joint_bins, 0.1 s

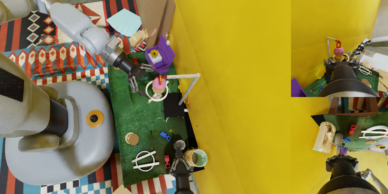R joints -20 45 -22 46 -138 -23 78, 567 -228 118, 19 91 -36, -98 15 -13, 1. L joints 35 -39 22 -119 -57 21 -8, 514 -9 248, 66 -69 -31, -72 -69 0, 88. Camera 422 -247 848, 7 34 -94, 98 -19 0

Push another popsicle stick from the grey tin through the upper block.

128 125 129 133 129 131 127 0 127 129 128 129 127 128 129 194
